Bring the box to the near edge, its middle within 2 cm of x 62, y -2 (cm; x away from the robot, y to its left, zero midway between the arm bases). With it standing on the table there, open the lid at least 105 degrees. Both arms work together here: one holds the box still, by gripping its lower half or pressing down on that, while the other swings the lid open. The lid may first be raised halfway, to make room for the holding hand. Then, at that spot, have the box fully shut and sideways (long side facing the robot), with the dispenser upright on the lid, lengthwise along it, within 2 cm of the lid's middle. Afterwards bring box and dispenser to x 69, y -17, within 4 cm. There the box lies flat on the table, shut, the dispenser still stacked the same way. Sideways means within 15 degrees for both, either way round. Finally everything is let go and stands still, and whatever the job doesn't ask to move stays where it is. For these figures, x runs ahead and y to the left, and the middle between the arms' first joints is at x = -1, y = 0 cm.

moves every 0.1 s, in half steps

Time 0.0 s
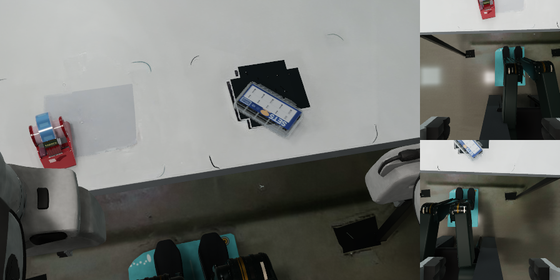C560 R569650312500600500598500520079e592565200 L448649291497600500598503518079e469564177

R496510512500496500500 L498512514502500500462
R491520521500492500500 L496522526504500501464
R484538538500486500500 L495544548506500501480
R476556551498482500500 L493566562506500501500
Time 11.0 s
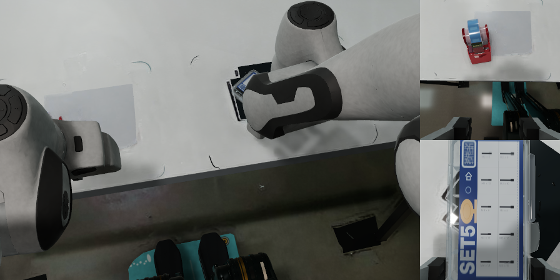C560 R536721383500600500572500569072e565595298 L443685332496598520598500519041e458562236

R454488485498554500500
R457488487498556498500
R457488491500556498500
R458486496500556498500
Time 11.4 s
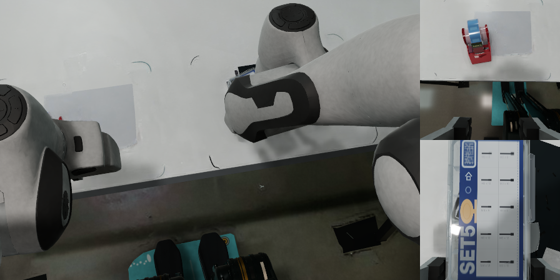C560 R529721381500600500588500547072e560595296 L443685332496598520598500519041e458562236

R458488496500556500500
R458488496500556500500
R458490498500556500500
R456492497500556500500
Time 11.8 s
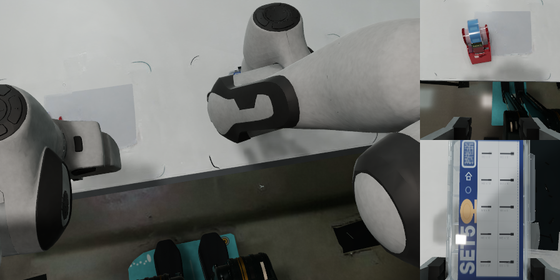C560 R523719380499600500598501521072e555595294 L443685332496598520598500519041e458562236

R456494497500556498500
R456496499500556498500
R456498499500556498500
R453500501500554500500
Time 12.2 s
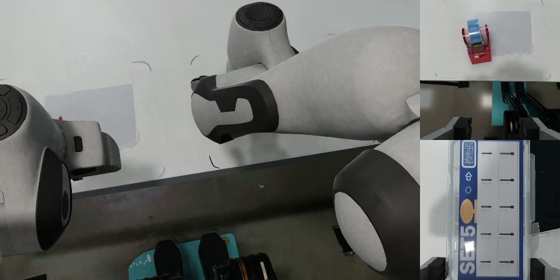C560 R516718378500600499600500493072e551595292 L443685332496598520598500519041e458562236

R453504501500554500500
R455506503500556498500
R455508503500556498500
R455508503502556498500
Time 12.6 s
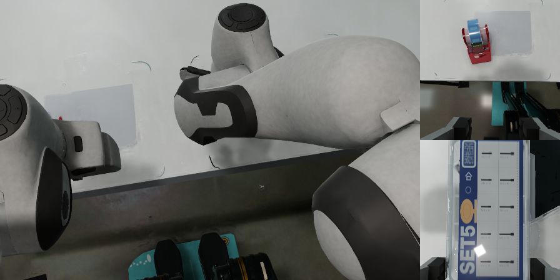C560 R510718377500600499594500466072e546597291 L443685332496598520598500519041e458562236

R453508503502556498500
R453508503502556498500
R453508503500556498500
R453508503500556500500
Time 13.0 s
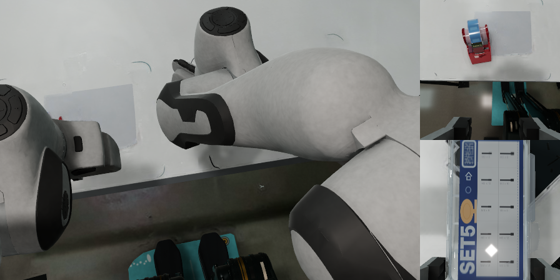C560 R503719376500600499581500441072e542599289 L443685332496598520598500519041e458562236

R453508503500554500500
R455508503502554498500
R455508503502556498500
R453508503502556498500
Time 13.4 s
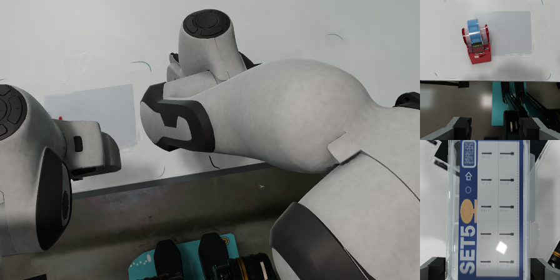C560 R497719375499600499561500421072e538601287 L443685332496598520598500519041e458562236

R453506503502556498500
R453506503502554498500
R453508505502554498500
R455508505500552498500
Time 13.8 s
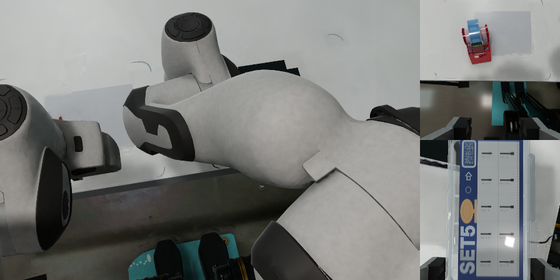C560 R491720375500600499537499407072e534604286 L443685332496598520598500519041e458562236

R461514506500544500500
R475514506502528500500e482526497 Le500500500
R481518507502522498500
R489514508502514498500e493518503 Le500500500
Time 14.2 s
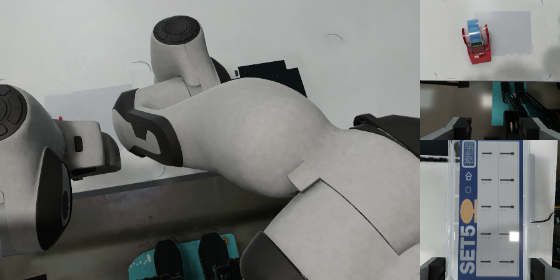C560 R487722374500600499522499403072e532607285 L443685332496598520598500519041e458562236

R489518506502510500500
R491522507502506500500
R493518507
R493520509
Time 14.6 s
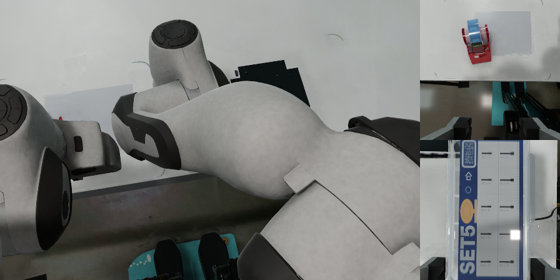C560 R487724374500600499520498402072e531609286 L443685332496598520598500519041e458562236

R492520511
R492518511
R492518511
R494516511
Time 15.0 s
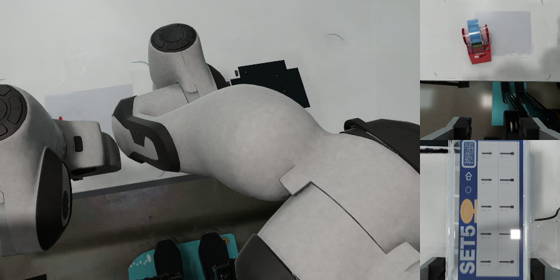C560 R487726374501600498520498402072e531610286 L443685332496598520598500519041e458562236

R494512511
R494510511e499512506 Le500500500
R492502511
R492500511
R492498511504502503514
